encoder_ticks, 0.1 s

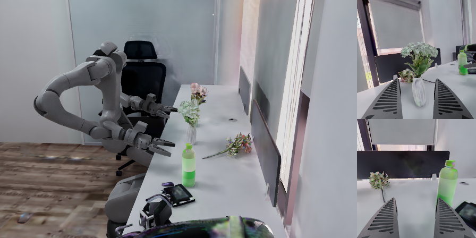R joints -163 -59 14 -137 39 23 -39, 392 -335 121, 97 -5 -25, -6 -100 0, 100. L joints 146 32 -1 -133 -8 -23 -7, 348 89 165, 84 -54 -2, -54 -83 -14, 88. Camera 590 -1761 809, -10 93 -34, 99 11 0
196,1374,2203,492,2497,2304,1606,100,3712,2417,2041,536,1963,1792,1968,88

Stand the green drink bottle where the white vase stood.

236,1438,2203,457,2515,2249,1515,100,3712,2417,2041,536,1962,1792,1968,90
